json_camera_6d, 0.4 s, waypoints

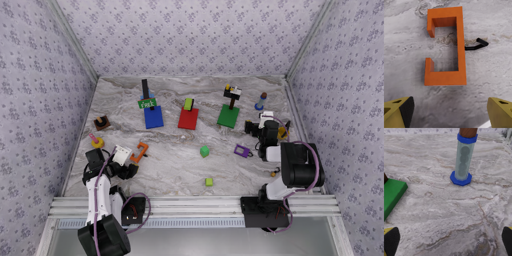R 334 -29 1041, 9 -54 83, 100 5 -8, 93. L -288 160 971, 33 -10 94, 87 40 -27, 67. Camera 957, -1 -50 -86
{"right": {"position": [0.334, -0.029, 1.041], "rotation": [-0.002, -0.838, -0.546, 0.996, 0.046, -0.076], "gripper": 0.093}, "left": {"position": [-0.288, 0.160, 0.971], "rotation": [0.352, -0.909, -0.223, 0.875, 0.405, -0.267], "gripper": 0.067}}

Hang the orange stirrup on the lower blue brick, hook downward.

{"right": {"position": [0.334, -0.029, 1.041], "rotation": [-0.002, -0.837, -0.548, 0.996, 0.048, -0.076], "gripper": 0.093}, "left": {"position": [-0.287, 0.157, 0.987], "rotation": [0.347, -0.914, -0.210, 0.885, 0.393, -0.248], "gripper": 0.067}}
